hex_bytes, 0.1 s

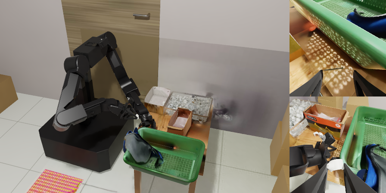R -57 1073 1349, 85 53 0, 0 0 -100, 28. L 44 1226 1347, 38 54 -75, -89 -1 -46, 53. Camera 1249, 0 56 83, 100 0 0

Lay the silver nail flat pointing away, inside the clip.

800800800800800800C668067F67FE80080080076D
